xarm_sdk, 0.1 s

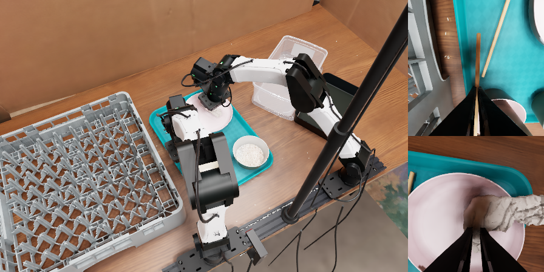R 462 7 27, 24 5 -97, 21 -98 0, 9. L 296 192 65, 10 0 -100, 0 -100 0, 6. Camera -155 363 941, 47 -25 -84, -47 -88 0
right.set_servo_cartesian([461.6, 6.8, 27.5, 179.8, -14.0, 11.9])
right.set_gripper_position(79)
left.set_servo_cartesian([295.7, 192.3, 65.1, 179.9, -5.6, 0.1])
left.set_gripper_position(51)

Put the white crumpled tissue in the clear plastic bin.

right.set_servo_cartesian([458.1, 4.8, 56.2, 179.3, -13.0, 12.0])
right.set_gripper_position(0)
left.set_servo_cartesian([295.3, 194.5, 83.8, 179.9, -5.2, 0.0])
left.set_gripper_position(0)
